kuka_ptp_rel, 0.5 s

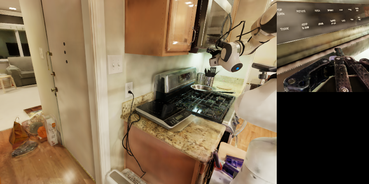R joints -104 25 42 -97 147 138 29, 376 -745 513, 67 -69 27, -64 -72 -26, 0. Camera 134 526 533, 56 -76 -33, -80 -60 3

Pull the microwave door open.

PTP_REL {A1 -0.11, A2 -0.12, A3 0.16, A4 -0.04, A5 0.06, A6 0.11, A7 0.00}
GRIP(0.4)
